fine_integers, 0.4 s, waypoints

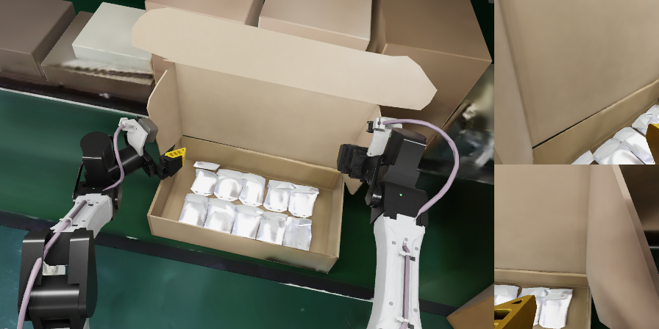R 553 -223 312, 83 7 -55, 8 -100 -1, 67. L 550 218 232, 79 -62 -4, -62 -79 0, 94. Camera 1 -2 950, 59 3 -81, 18 -98 9
55337,-22271,31243,-27192,-1027,-14722,6746,55047,21767,23160,18807,-6454,18000,9400

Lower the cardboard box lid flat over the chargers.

55567,-22279,31650,-28189,768,-14399,5658,53815,19860,23944,18822,-6383,18106,9400
